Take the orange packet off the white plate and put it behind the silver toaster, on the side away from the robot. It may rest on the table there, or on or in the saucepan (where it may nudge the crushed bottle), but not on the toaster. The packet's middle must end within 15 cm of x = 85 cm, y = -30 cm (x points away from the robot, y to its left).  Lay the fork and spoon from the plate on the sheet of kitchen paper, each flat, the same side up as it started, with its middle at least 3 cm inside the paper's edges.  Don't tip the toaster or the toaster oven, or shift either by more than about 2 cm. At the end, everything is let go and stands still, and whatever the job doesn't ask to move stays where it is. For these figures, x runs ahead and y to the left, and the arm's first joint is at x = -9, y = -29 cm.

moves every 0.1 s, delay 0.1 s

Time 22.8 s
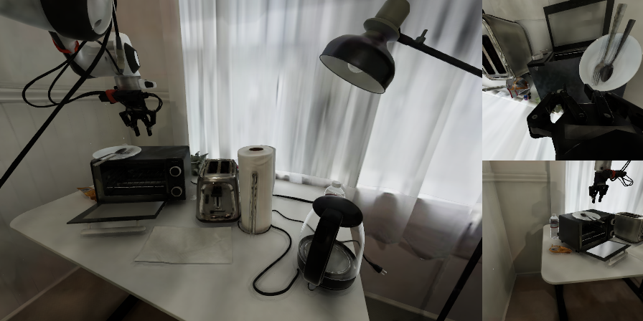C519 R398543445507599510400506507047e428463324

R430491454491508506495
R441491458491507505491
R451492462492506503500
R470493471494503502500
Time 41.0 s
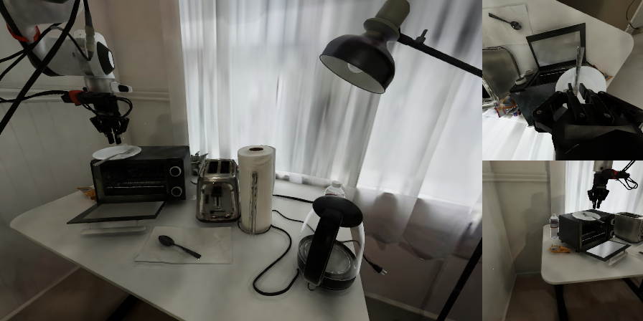C519 R381547428501600504401501510025e425456316

R496498503496502500500
R500497498496500500500
R499496495496500499500
R498496494497499499500
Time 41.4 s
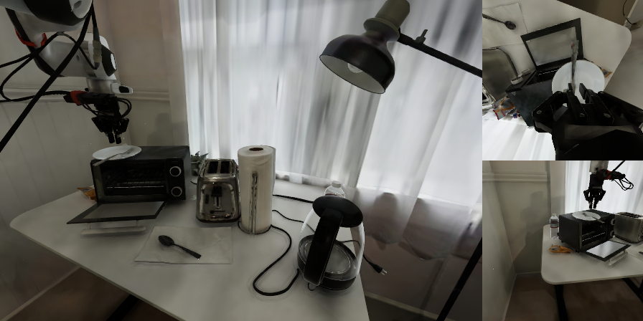C519 R379547432500600503401500514025e424459321

R497497493497499499500
R497497493497499499500
R498497493497499500500
R498497493497499500500
R498497493497499500500
R498497493497499500500
R498497493497499500500
R498497493497499500500
R498498495
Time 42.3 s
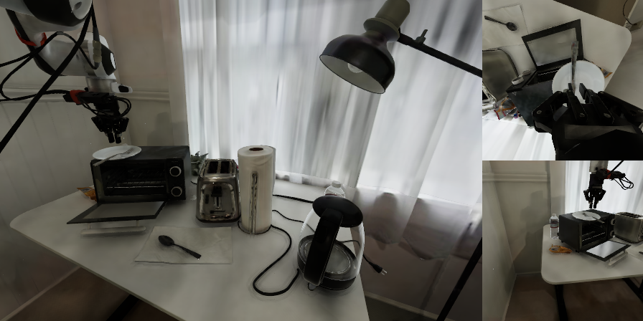C519 R379547431501600501401501514025e424460321

R498498496
R498499497
R498499498
R498499498
